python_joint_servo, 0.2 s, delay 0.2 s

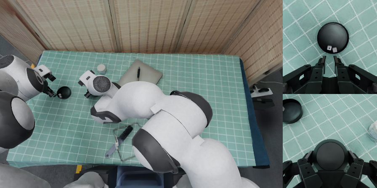R joints 36 46 9 -104 -15 178 -42, 518 293 50, 30 40 -87, 79 -61 0, 68. L joints 14 22 15 -128 -12 149 32, 475 517 68, 0 -1 -100, -63 -77 1, 17. Camera 164 6 885, 36 0 -93, 2 -100 1
right.servo_j([0.628, 0.798, 0.157, -1.810, -0.269, 3.114, -0.728])
right.gripper.move(0.068)
left.servo_j([0.236, 0.389, 0.263, -2.228, -0.202, 2.593, 0.555])
left.gripper.move(0.017)

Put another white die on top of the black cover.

right.gripper.move(0.085)
left.servo_j([0.198, 0.464, 0.242, -2.173, -0.220, 2.614, 0.489])
